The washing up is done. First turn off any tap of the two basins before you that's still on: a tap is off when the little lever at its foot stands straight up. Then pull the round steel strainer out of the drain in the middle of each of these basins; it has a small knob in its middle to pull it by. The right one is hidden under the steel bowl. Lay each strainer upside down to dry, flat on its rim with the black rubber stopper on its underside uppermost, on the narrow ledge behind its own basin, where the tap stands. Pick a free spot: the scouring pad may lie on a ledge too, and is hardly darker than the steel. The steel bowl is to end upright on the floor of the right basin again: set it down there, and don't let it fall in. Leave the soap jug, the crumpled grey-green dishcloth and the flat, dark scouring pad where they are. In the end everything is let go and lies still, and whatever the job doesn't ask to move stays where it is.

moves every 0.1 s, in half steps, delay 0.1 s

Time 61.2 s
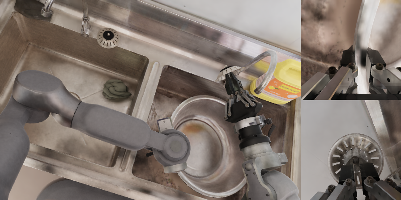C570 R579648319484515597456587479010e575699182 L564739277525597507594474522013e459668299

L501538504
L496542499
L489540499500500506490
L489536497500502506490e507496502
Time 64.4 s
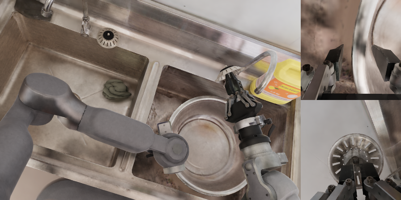C570 R579648319483514598458588480010e574699180 L565751277522597508595476521042e462668299

R500540485507494488490 L495464497
R501552481510492483490 L492448494
R502568477508492479490 L492434500498502494500
R501570475510492478490e492468413 L493426504499502490500
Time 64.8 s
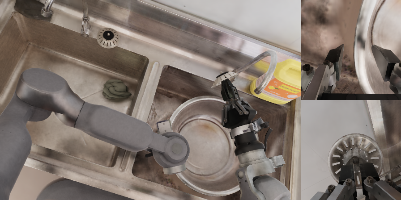C570 R578654316479509597470594485010e571697171 L563744277523597508595476521042e460666300

R503554480507494488490e509470431 L496446507500502492500
R499556482502494487490 L501448510501504487500e470474519
R497550482507492481490 L498440523501504481500e449474517
R498548484506494486490e524466452 L499440527503502482500
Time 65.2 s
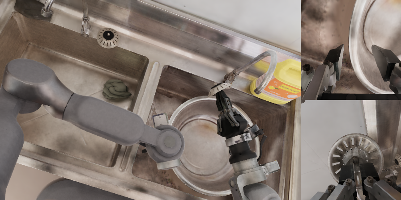C570 R578663312475505597484598491010e570692159 L561732280530595508593469520042e453661304

R502540487505496490490e540462451 L501442527500504479500
R494542487503494489490 L505438532501506475500
R497538488504494491490 L501440541501502475500
R498520492e540468474 L503440532501504473500
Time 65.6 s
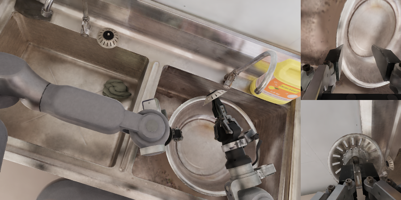C570 R578670310472502596494600496010e574687152 L561721287545589508587454517042e440659305

R501510498e557460473 L502438537501504473500e431516476
R493510498 L502440535501504475500e440522472
R496506499 L504438534501504475500
Re534474488 L500438537501504473500
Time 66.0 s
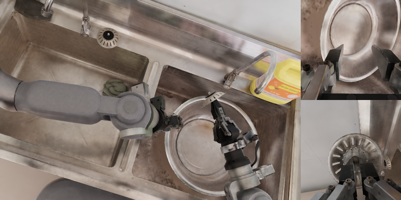C570 R578671309471502596495600497010e581682148 L562707296563578507577437514042e425661300

Re542468486 L501440539501504475500
R495508497 L501442539501502475500e457522467
L503438541501504473500e462528463
Re531476491 L502446537499502475500
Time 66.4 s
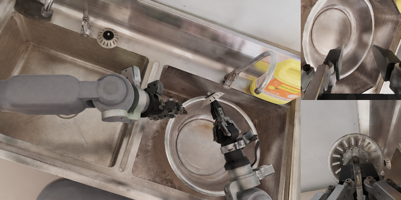C570 R578672309471502596494600497010e584680147 L562696303575566505565425511042e416661296

Re539470491 L505446540502500470500
L510442535504502463500
L510454528504502463500e477534457
L516462520504502463500e489544455
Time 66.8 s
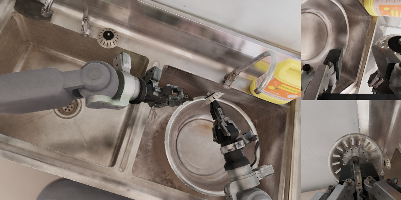C570 R578672309471502596494600496010e588677146 L564684310589546505546411507042e409664290

Re527478494 L520470513504500463500
Re527478494 L520474511505500465500
L513486502500502479500
L510490505499500484500
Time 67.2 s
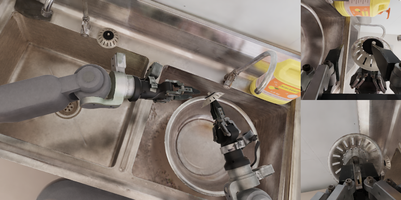C570 R578672309471502596494600496010e591675146 L567678312597523505523403503042e408671283

L514480506503500480500
L511488503501500483500
Re518484497 L509488504502500485500
Re518484497 L509488504502502487500
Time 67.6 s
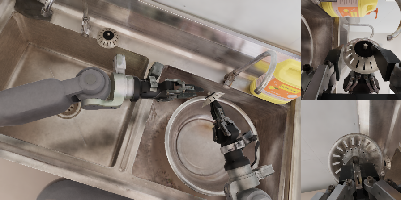C570 R578672309471501596494600497010e591674146 L569675313599510506510401501042e409674280

L509486504502502485500
L510486505502500485500e515522485
L507496502500500492500
L502496501
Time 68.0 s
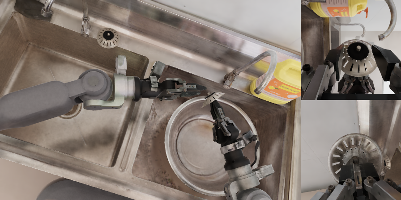C570 R578672309471502596494600496010e593673146 L571673314600501505501400500042e411677279

L501496502
L502496499
L502496499
L502496499
hold
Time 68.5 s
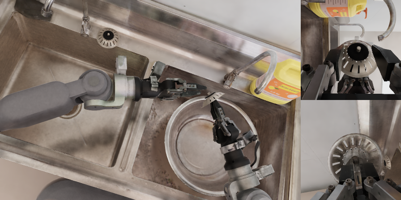C570 R578672309471502596494600497010e593673146 L571672314600500505500400500042e412678278

hold
hold
L506500498500500500478
L510502497500500500478
L512502497500500500485
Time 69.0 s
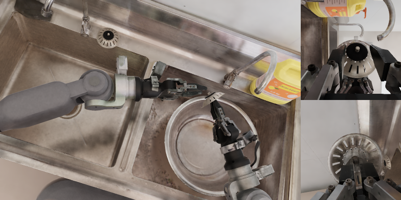C570 R578672309471502596494600497010e593673146 L572672314600500505500400500030e412678278

L513504496
L513502494
L513502494
L511500495
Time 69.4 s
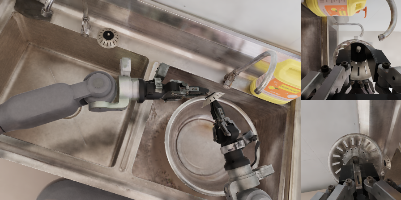C570 R578672309471502596494600497010e593673146 L574672313600500505500400500021e414679278

L512500497
L510500497
L508502498
L508502498
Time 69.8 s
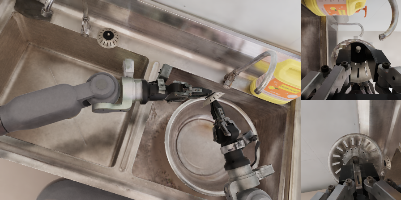C570 R578672309471502596494600497010e593673146 L576672312600500505500400500021e416680279

L507502496
L500500500
L500500500
hold
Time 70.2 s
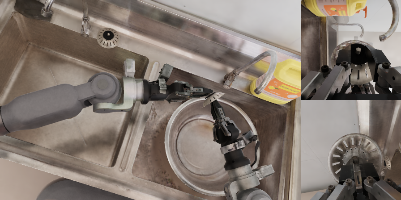C570 R578672309471502596494600496010e593673146 L577672313600500505500400500021e416680279

hold
L500500500500500500479
L500500500500500500479
L500500500500500500488
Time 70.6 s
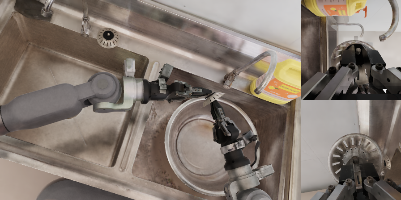C570 R578672309471502596494600497010e593673146 L577672313600500505500400500009e417680279

L500500500500500500495
L500500500500500500495
L500500500500500500495
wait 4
R500500500500500500518
R500500500500500500518
R500500500500500500515
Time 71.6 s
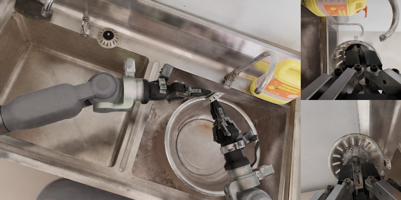C570 R578672309471502596494600497017e593673146 L577672313600500505500400500006e417680279

R500500500500500500505
hold
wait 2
R505500494
R509500487
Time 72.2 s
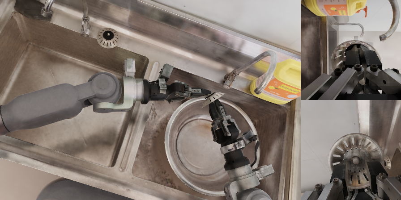C570 R578672309471502596494600497027e593672145 L577672313600500505500400500006e417680279

R517498472501502498500 L500502500502498501495
R520496461501502496500 L500504500503498503495
R521490448503504489500e489450449 L498512499509498510495
R518484441505504482500e483442440 L496518501517496514495
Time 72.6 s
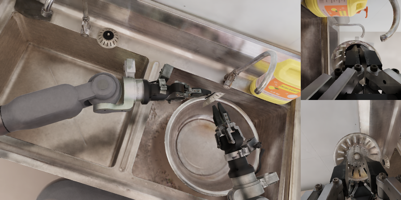C570 R581670303472501596497600498027e591668140 L577673313600502506502400498006e416680279

R507486446505504480500 L494518500522496519495
R504484457507506481500 L494524500525496522495
R501490475504504491500e493468475 L494522502528494523495
R502498491e516472489 L494526500528494525495
